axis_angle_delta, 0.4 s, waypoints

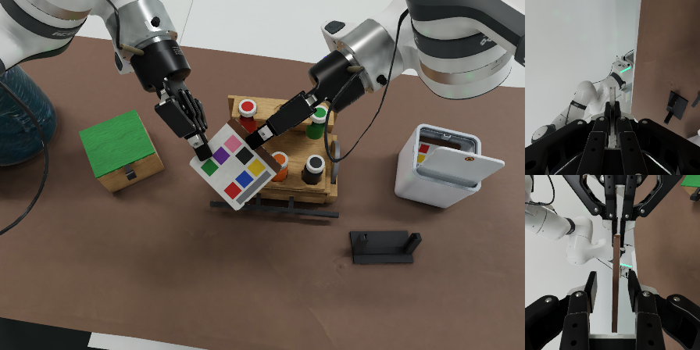R 436 60 350, -55 74 -39, 58 0 -82, 35. L 418 138 327, -70 -54 -47, 60 -8 -80, 7. Camera 181 24 777, 42 4 -91, 13 -99 1

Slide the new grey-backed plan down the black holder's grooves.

right position: -1.1 0.6 -1.3; rotation: -0.73 0.15 -0.67 2.1; gripper: 3.6
left position: 0.0 0.0 0.0; rotation: 0.28 0.39 0.88 0.1; gripper: 0.0
